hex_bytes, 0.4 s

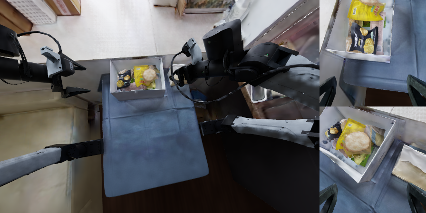R 109 357 230, -54 77 34, 75 25 61, 97. L -294 358 188, 61 75 25, 26 11 -96, 97. Camera 569, 6 98 21, 100 -6 0

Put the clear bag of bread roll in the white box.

done
